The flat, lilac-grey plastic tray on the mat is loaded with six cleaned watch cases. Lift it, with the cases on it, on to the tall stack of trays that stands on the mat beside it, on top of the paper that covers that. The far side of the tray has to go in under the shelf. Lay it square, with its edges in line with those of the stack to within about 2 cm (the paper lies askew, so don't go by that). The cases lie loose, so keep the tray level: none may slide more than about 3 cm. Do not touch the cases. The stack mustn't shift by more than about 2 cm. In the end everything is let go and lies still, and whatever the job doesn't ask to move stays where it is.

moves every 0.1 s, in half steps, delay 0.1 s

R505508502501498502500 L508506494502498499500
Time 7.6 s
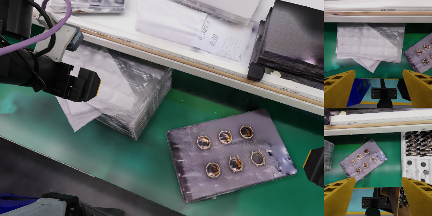C564 R582598267517588545592502461093 L452598320515588544594501465093

R509518505503496501500 L520512490503496497500
R521540513506492504495 L542524476507490495495
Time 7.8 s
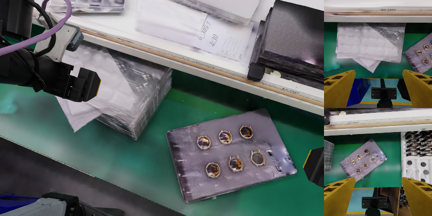C564 R582598267517588544592502460093 L453599320515589544594501466093

R529556523511484506495 L561528466511486491495
R543570534520476507490 L586534451521478487490
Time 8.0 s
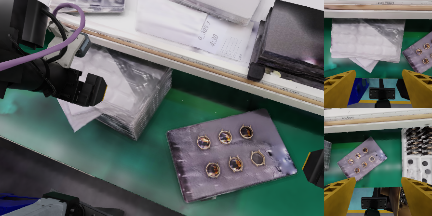C564 R584603267515589543592504460090 L457602317515589543594500466090

R549580544526470506493 L598540450525468483493
R554588556531464507490 L605548451528460479490
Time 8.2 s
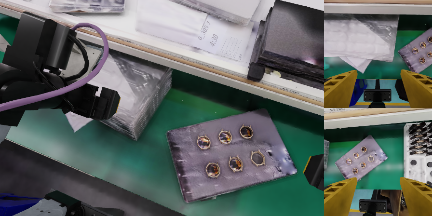C564 R588611267511589544592507462084 L465607311517588544594500465084

R557592563533462506493 L603546461529452475494
R555592568535460505490 L600548469531446472491
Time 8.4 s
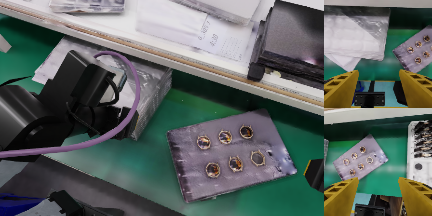C564 R592620269505588548594512467078 L475613304518586548594499467078

R553592569535460505493 L599548472533444471493
R543590571536460504490 L597558472533444469490
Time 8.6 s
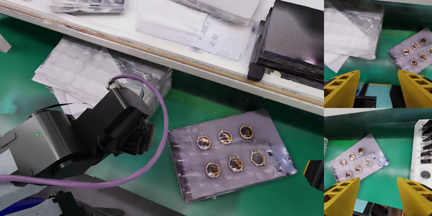C564 R597630273499586552595517474072 L485618299518583553596497473072

R537592571536462504494 L598568474531444470494
R520594574536462504491 L591580475531446470491
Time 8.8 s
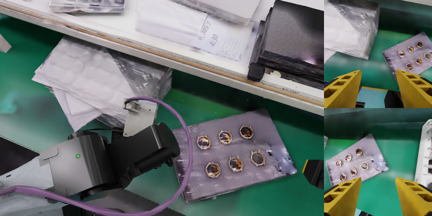C564 R601639277492583556596521482066 L493624294516579559598494481066

R508594577537464506493 L589582475530448468493
R493588587535464507493 L581592477530450468493
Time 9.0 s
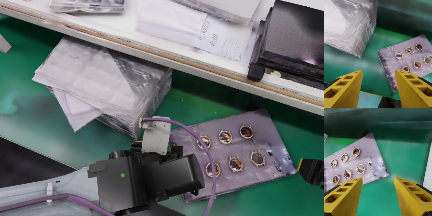C564 R603649282486579559596524490060 L502632290513576564599491490060

R481584595535464507500 L575600477530454468500
R472558605534466508500 L557600485529460471500
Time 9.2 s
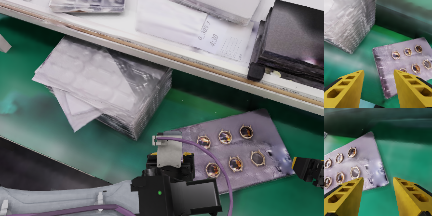C564 R604658286480576562596527497057 L509641287510572569599487499056

R465536608534468508500 L539596490528464473500
R471506601531474507500 L518578501527470476500
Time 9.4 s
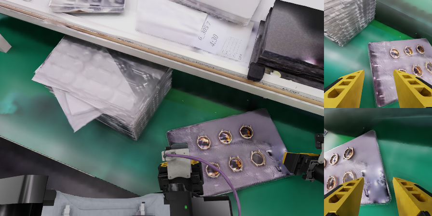C564 R601666293473573563595530506056 L514651284508568573598481507055

R481486595530478505500 L505566507524474479500
R487478573524484505500 L496544510520482485500
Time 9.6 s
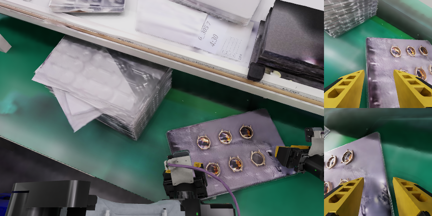C564 R600668300469569565595530513056 L517658283506564576596476513055

R486482556518488507500 L491530510516486491500
R486488534513492510500 L488514507514492496500
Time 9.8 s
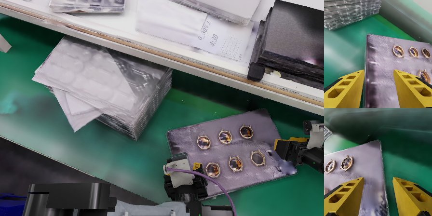C564 R600667305468567567594528517056 L517662284506562578594471517055

R486490523509494511500 L485506506512496502500
R487490516506496510500 L484502504511498506500
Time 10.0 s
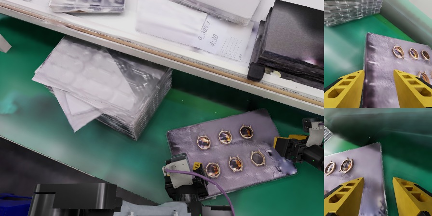C564 R600667306467566568594528519056 L518663284506561579593467519055

R487488516506496510500 L482502503510500509500
R487488516508494510500 L482502503511500511500
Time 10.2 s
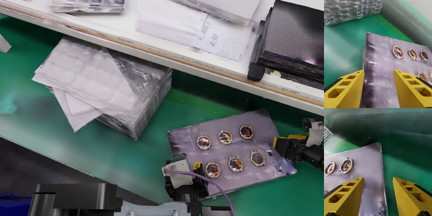C564 R600667306467565568594528519056 L518663284506561579592466519055

R487490516508494508500 L482504503511500511500
R488492512505496507500 L482504503508500510500
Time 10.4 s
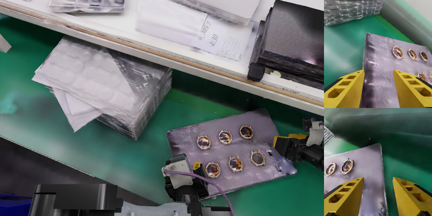C564 R599667307466564569594529519056 L518663284506560580592466518055

R490496506502496506500 L483502505506500508500
R494498502 L488500503503500507500
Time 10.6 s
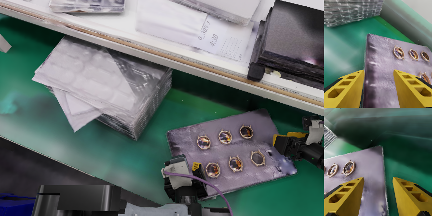C564 R598666308464563569593530521056 L517664284505558581593467518055

L492498501
R498502496 L494500500
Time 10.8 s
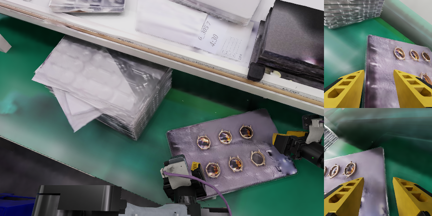C564 R598666309463562570593530522056 L516664284505557582593467518055

R498502496 L496500500
R498504496
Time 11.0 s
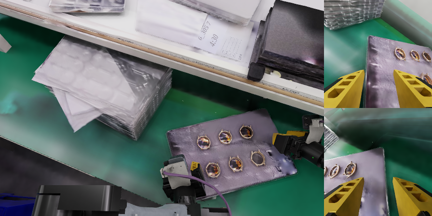C564 R598666309463561570593531522056 L516664284504557582593468517055

R500502496
R498502496
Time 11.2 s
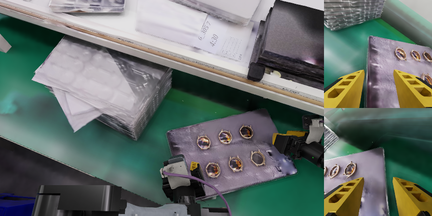C564 R598666309463561570593531522056 L516664284504557582594469517055

R498504496
R500504496
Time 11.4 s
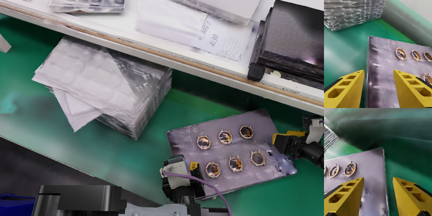C564 R598666309463561570593531522056 L515664284503557582594470517055

hold
hold
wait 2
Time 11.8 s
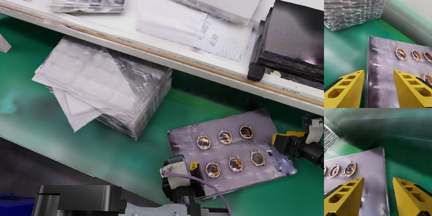C564 R598666309463562569592531522056 L515664284503557582594470517055

hold
R494512500 L497514499
R487524501 L493528499
R484534498 L495534498
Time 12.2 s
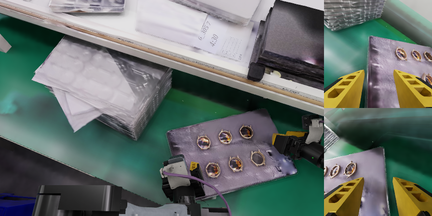C564 R598666309463562569592531522056 L515664284503557582594470517055

R483542496 L497538499
R483540496497502499500 L508532499498500494500
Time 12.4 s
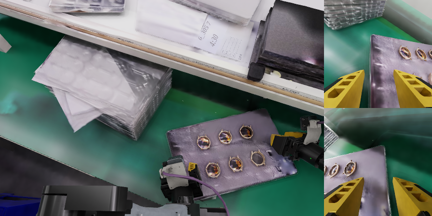C564 R597668308462562569592532522056 L514667285502557582595472517055

R485536495497504499500 L514528498495500493500
R473530492494502502500 L528518499496500486500
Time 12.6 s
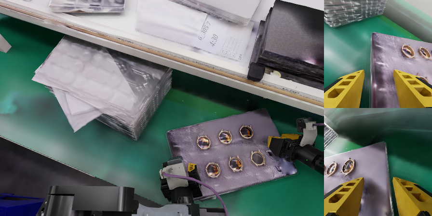C564 R596670308462562569592532523056 L514669285501557582595473517055

R454532484490502508500 L544514501495500483500
R441532477485498517500 L553504502496500476500
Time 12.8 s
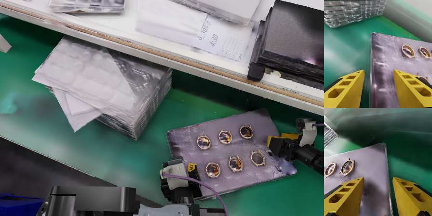C564 R596670309462560570592530524056 L514669285501556583595473516055

R430528473481496523500 L558496499496500469500
R420518471480494530500 L565480501497500462500
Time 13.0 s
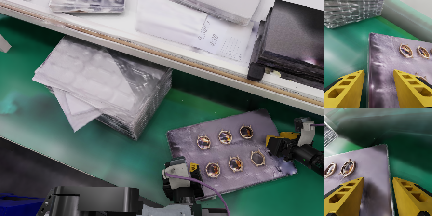C564 R595670309462560571592530525056 L516668285502555583595473515055

R413508467481492536500 L571466503500500459500
R414498467481494536500 L570456507500500459500
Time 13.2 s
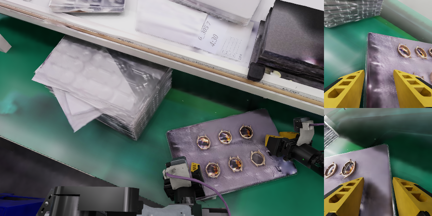C564 R594670309462560571592530525056 L516668285503555583595472515055

R417486468481496536500 L574444510502502458500
R429464465485504532500 L579428512499512457500
R440442460489512526500 L583410513497522456500
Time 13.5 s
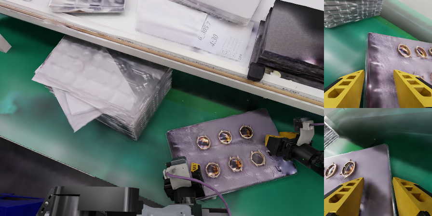C564 R594670309462560571592531524056 L516668285503555583595474514055

R443430446493520525500 L586392518496534450500
R448424437497526525500 L591378520498544442500
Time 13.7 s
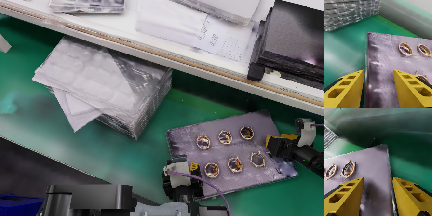C564 R594667307466561571593531518056 L515667286505558581597477511055

R444434428498528527500 L589376521499550442500
R440444425496528528500 L591374520500552444500
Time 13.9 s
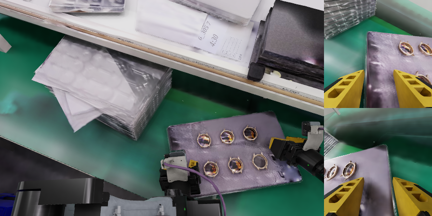C564 R594662302473561574595530510056 L514663288512560579597477503055

R434448426493526531500 L592368518501554445500
R430450425492524532500 L592362513501556445500
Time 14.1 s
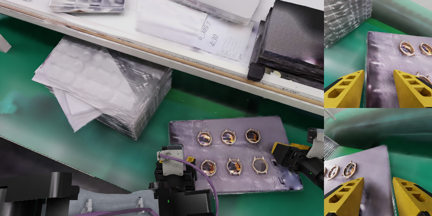C564 R594658297479562576595531500056 L513660290518562577597477495055

R427446431493522531500 L593352509502558447500
R425446430493522531500 L590348503501560450500
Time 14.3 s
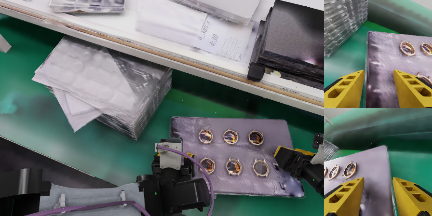C564 R593653292486562577595532492056 L512656293524563574597478487055

R423438437495520528500 L588342502502560449500
R420434443496518528500 L585342497503560451500
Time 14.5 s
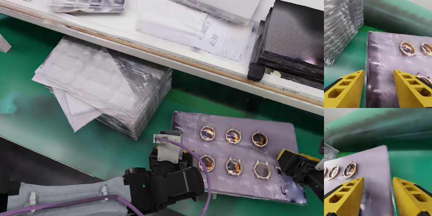C564 R592648288493562578594531484056 L512650295530563571595477479055

R419426452498516527500 L578340493502560454500
R417422457500514526500 L572338489501560456500
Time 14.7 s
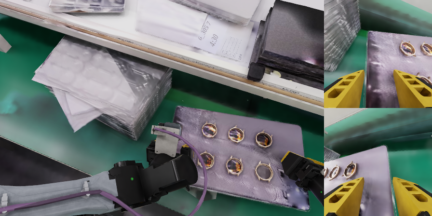C564 R591641284499561579592531477056 L511645297536563568593476473055

R413418474500512522500 L559326495503554455500
R410410492503510516500 L545316498506552452500
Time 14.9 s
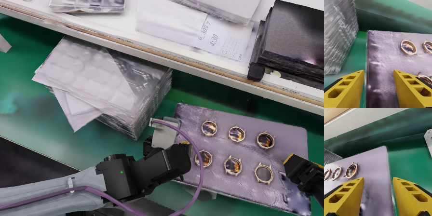C564 R588635281503562579590532471056 L509641299540566564591477467055

R396416520509508511500 L520338502508552451500
R383430536516508508500 L500360506510554452500
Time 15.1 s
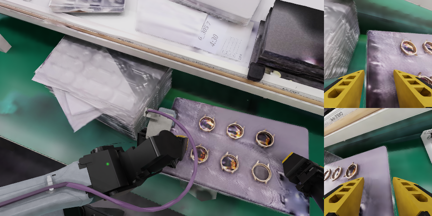C564 R584629281507562578589531467056 L506635301542566562590476464055

R369450544520508511500 L486384508513556453500
R367458549521510513500 L483400507514560455500
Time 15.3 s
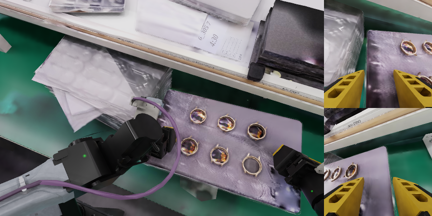C564 R576624284509561578589530466056 L498631306544566561590475463055

R363462551523510514500 L484412503517564458500
R365454555527510517500 L486412504520568459500
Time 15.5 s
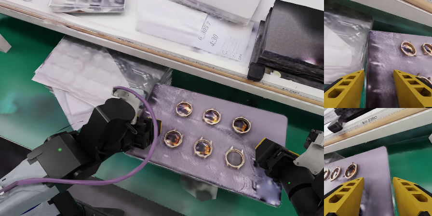C564 R566624287510562578589530464056 L489629310544566560589474463055

R361452552527510519500 L487416501522568458500
R358452553529510523500 L487420499524570459500
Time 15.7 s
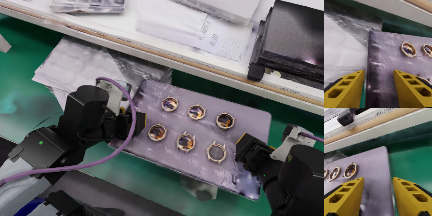C564 R556624289512563577588529462056 L479629315545567559589472463055

R354450555530508524500 L484422498524566459500
R350438556532508525500 L482426499525566461500
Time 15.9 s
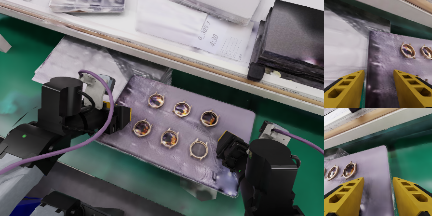C564 R546627291514565575587528460056 L470630318547566558588471462055

R346430558534508529500 L482424503522562460500
R343430560535508531500 L481424506524558459500
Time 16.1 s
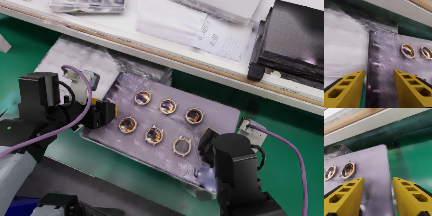C564 R536628293516565574587526459056 L460630322548566557587470461055

R340432558534508534500 L480426509524552459500
R338436557532508534500 L478430509523548458500
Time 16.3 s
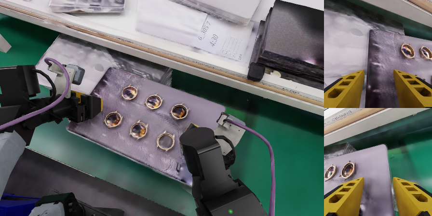C564 R527628296517565574587526457056 L451630326550566556586470460055

R336438558532506534500 L478432514522544458500
R334438559532506534500 L477434516519538457500
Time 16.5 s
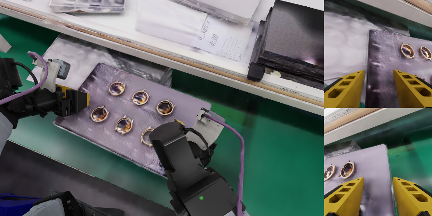C564 R517628299519565574586526456056 L442630330551565556585470458055

R334440563530504535500 L475436523516532456500
R333440566530502535500 L472438527514526457500
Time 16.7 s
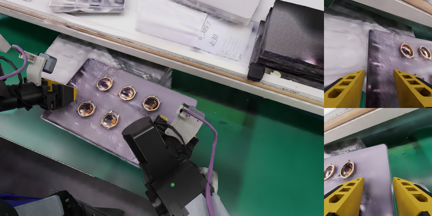C564 R507629302520565573586525455056 L433629334552565555584470455055

R341444580528498536500 L481444543513522458500
R349446590528494536500 L488450555512518460500
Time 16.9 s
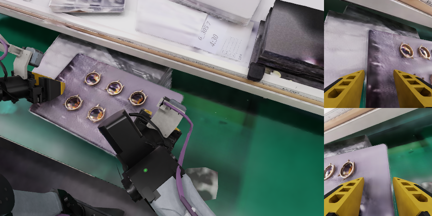C564 R498629306520565573585525454056 L423629339553565555584470454055

R370446603530492540500 L516456569512516462500
R385444609532488541500 L534460577511514463500
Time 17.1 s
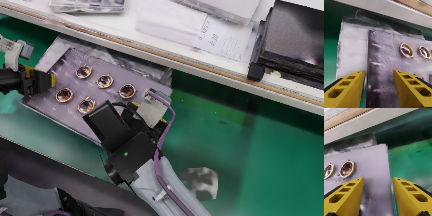C564 R491630313520565573585526454056 L417630345553564555584471453055

R408442610532488541500 L560460575511514463500
R423438615533486538500 L576458579511516463500
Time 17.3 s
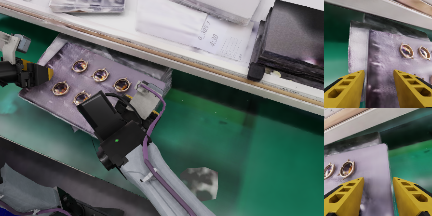C564 R487632318519566573585526454056 L413631352553564556584471454055

R435432614534486535500 L588458576509516464500
R436430611534484535500 L591460572507518465500
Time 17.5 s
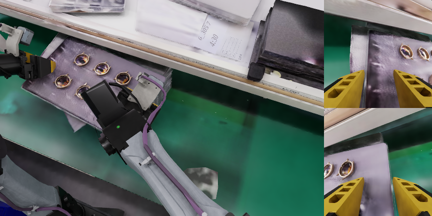C564 R488634325519566572585526453056 L414631359554563556583471453055

R432428602536484535500 L590464560508518466500
R429426595539484536500 L587466548508520466500
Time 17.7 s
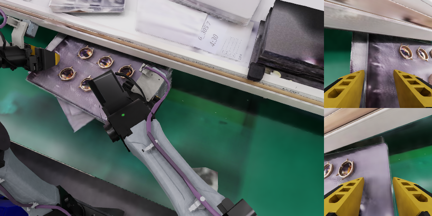C564 R490634331520566572584526453056 L416631365555562557583471452055

R426436577538486534500 L583474528506520467500
R422444563536488535500 L582484513503522466500
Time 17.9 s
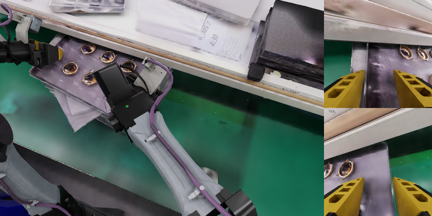C564 R491634335520565573584527453056 L417631369555561557583471452055

R430460545532488530500 L572496500502520469500
R438478533527490528500 L564508493499518472500
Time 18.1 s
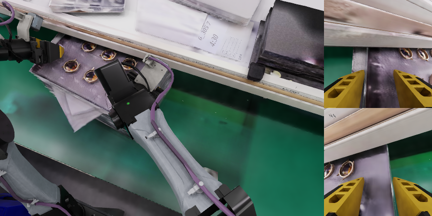C564 R491634337520565574584527453056 L417631371555560558583471451055

R465492521518496516500 L541514494498512479500
R493506509509502505500 L521518498497506488500
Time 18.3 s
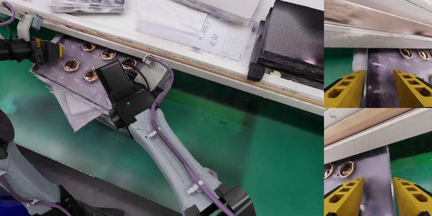C564 R491634337520564574584528454056 L417631372555560558583472451055

R502504506507504501516 L502514506500506489517
R509504505506504500516 L485508515501504493517
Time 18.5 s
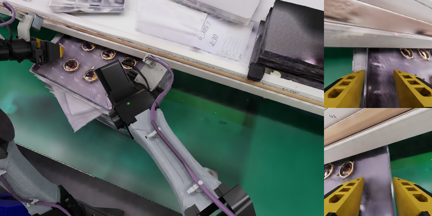C564 R491634337519564574584528454059 L417631372555560558582471451059

R521500498506506500528 L472506521502502495527
R530494489508506499519 L465504519502502495518
